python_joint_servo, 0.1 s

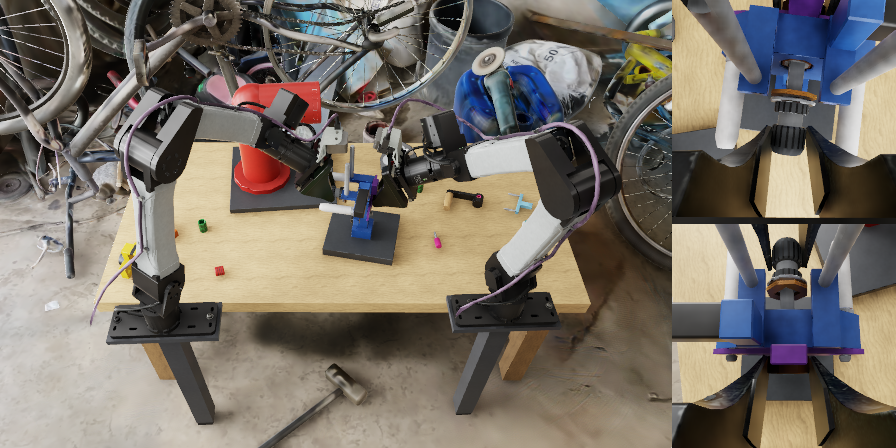R joints 26 78 34 1 -41 -31, 246 -101 550, 21 84 -50, 97 -24 0, 35. L joints -37 104 66 -17 44 44, 269 -1 543, -10 -80 -59, -99 10 2, 29. Camera -578 26 1402, 66 -3 -75, -4 -100 0
right.servo_j([0.451, 1.355, 0.599, 0.025, -0.724, -0.541])
right.gripper.move(0.035)
left.servo_j([-0.653, 1.821, 1.153, -0.302, 0.768, 0.763])
left.gripper.move(0.029)

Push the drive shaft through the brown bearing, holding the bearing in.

right.servo_j([0.451, 1.358, 0.598, 0.023, -0.731, -0.549])
right.gripper.move(0.057)
left.gripper.move(0.000)
